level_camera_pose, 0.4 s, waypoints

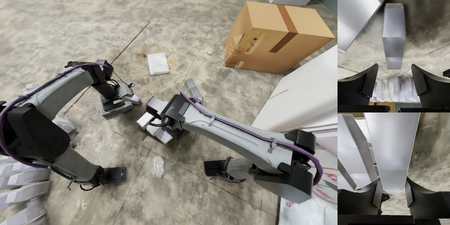R 26 493 94, 12 99 11, 76 -2 -65, 49. L -315 525 251, 0 100 -1, 39 -1 -92, 81. Camera 613, 3 93 37, 100 -3 0
R506623274512599511576498435049 L421631313500600499539499408081

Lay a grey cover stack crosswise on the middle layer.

R502626274508599511576501435035 L421637314500600501538501408081
